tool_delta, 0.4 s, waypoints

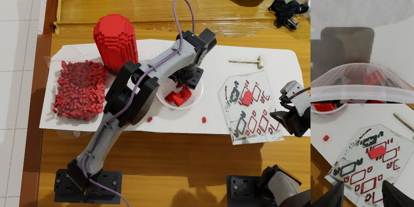R 346 759 245, -45 77 46, 72 1 69, 42. L 90 914 397, -2 100 -3, 89 0 -45, 49. Camera 933, -1 94 33, 100 1 0

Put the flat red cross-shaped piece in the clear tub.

R500500500 L494496478501497500499
